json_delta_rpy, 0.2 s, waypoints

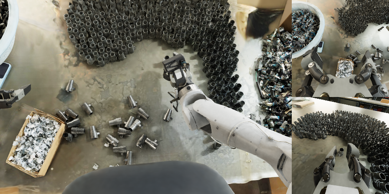R 596 -120 88, 93 31 -19, 33 -94 12, 31. L 460 351 282, 80 -21 -57, -25 -97 1, 121. Camera 181 -8 935, 31 -2 -95, -6 -100 0

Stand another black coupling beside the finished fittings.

{"right": {"position": {"x": -0.2, "y": -2.7, "z": 0.3}, "rotation": {"roll": -0.2, "pitch": 0.0, "yaw": -0.2}}}
